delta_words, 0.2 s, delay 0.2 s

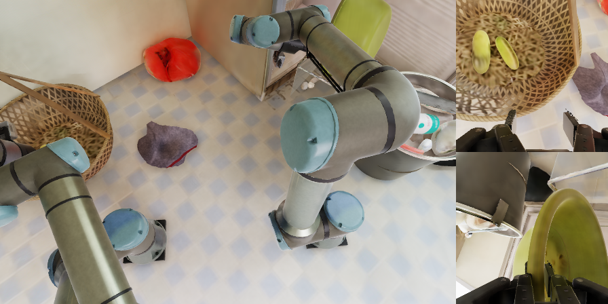R 311 629 692, 96 28 3, -11 27 96, 17. L -507 698 328, 0 94 35, 92 -14 38, 59. Camera 991, -2 89 46, 100 2 0

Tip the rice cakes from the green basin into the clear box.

R left 47 up 6 near 63 tipaway 27 ccw 2 tipleft 8 close 17 L right 0 tipaway 0 close 1
